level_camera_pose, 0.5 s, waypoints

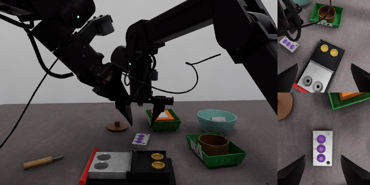R 8 242 641, 3 97 25, 98 2 -19, 55. L -42 119 473, 62 73 29, 43 0 -90, 83. Camera 307, 0 23 97, 100 0 0
R502560410503597525598502481055 L489530368562573529543500410083

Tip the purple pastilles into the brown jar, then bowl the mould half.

R501563410505597525598500481056 L488529367563573528542499409083
